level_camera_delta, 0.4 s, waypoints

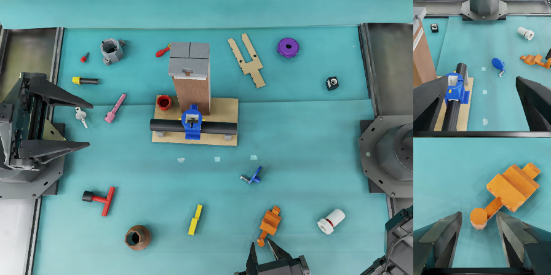R 110 756 -50, -14 64 75, 97 -8 24, 30. L -213 483 156, 97 23 0, 0 0 -100, 60. Camera 784, -2 96 26, 100 2 0

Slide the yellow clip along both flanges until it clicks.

R500498500500499500470 L500500500500500500499
